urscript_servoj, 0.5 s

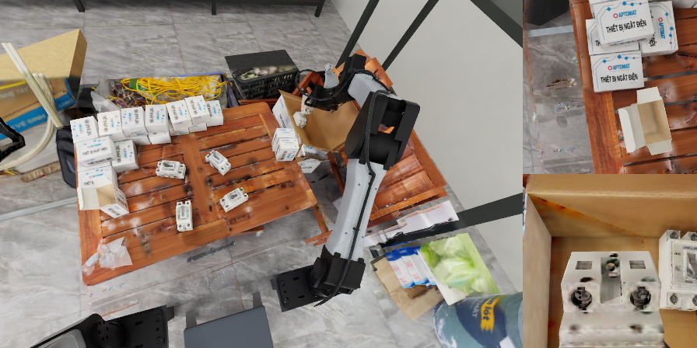R joints -25 149 125 -39 -26 -9, 571 -416 1, 55 23 -80, -7 -95 -32, 30. L joints 14 77 99 -84 7 12, 276 277 306, 48 -1 -88, 0 -100 1, 98. Camera 47 -5 583, 40 -24 -88, -24 -96 15
servoj([-0.4371, 2.6046, 2.1825, -0.6827, -0.4584, -0.1558]) # right
rq_move(176) # right
servoj([0.2412, 1.3442, 1.7221, -1.4586, 0.1182, 0.2073]) # left
rq_move(0) # left

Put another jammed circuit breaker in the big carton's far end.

servoj([-0.4078, 2.7639, 2.2407, -0.5589, -0.4539, -0.1046]) # right
rq_move(255) # right
